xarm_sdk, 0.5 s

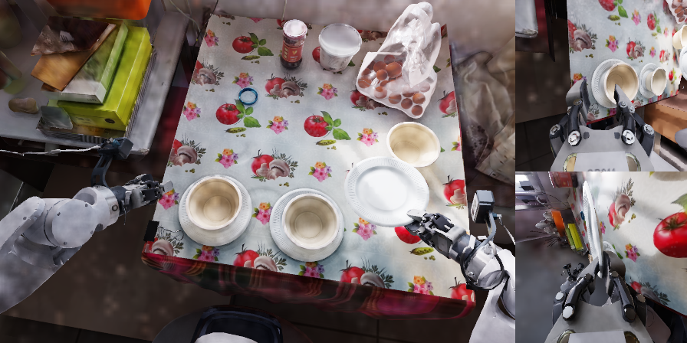R 439 -304 119, 61 64 -47, -33 -34 -88, 1. L 408 247 125, 61 -36 -71, 1 -89 46, 45. Camera 181 -11 845, 38 7 -92, 17 -99 0
right.set_servo_cartesian([438.7, -304.2, 118.6, -118.2, -0.1, -43.8])
right.set_gripper_position(8)
left.set_servo_cartesian([407.8, 246.6, 124.7, 147.1, -32.3, 19.8])
left.set_gripper_position(300)

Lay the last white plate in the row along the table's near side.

right.set_servo_cartesian([372.4, -389.0, 73.6, -118.9, -0.2, -43.9])
right.set_gripper_position(0)
left.set_gripper_position(307)
